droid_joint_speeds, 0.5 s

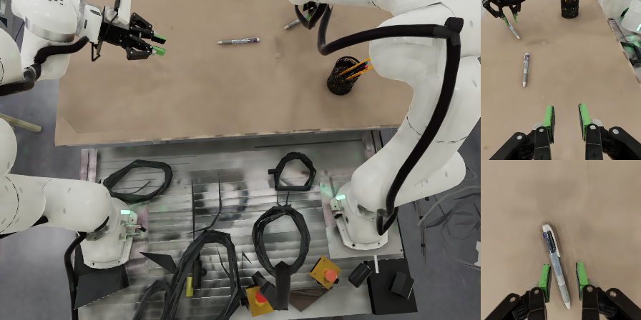R joints 12 20 2 -108 -12 129 94, 622 -294 44, 4 -13 -99, -95 -31 0, 29. L joints -9 -10 2 -140 -64 114 123, 434 172 166, -4 -83 -56, -100 4 0, 29. Camera -153 -11 971, 28 -2 -96, -7 -100 0

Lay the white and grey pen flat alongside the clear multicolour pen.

[0.00, 0.05, 0.04, 0.07, -0.01, 0.02, -0.23, 0.65, 0.00, 0.00, 0.00, 0.00, 0.00, 0.00, 0.00, 0.65]
